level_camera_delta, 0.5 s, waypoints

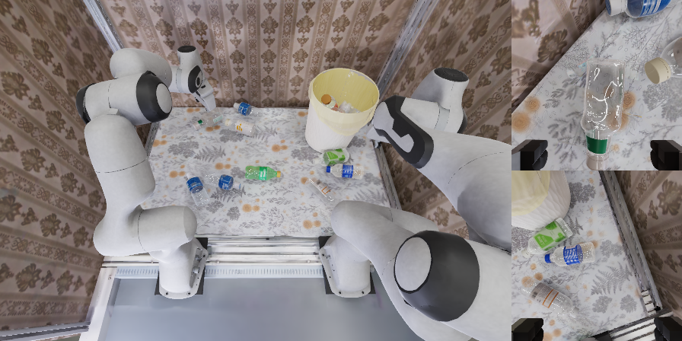R 435 643 443, 1 100 -2, 94 -2 -34, 78. L -277 817 836, 0 100 -2, 65 -1 -76, 76. Camera 952, -2 87 49, 100 3 0

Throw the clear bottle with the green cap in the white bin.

R500500500500499500500 L502587494501511500502
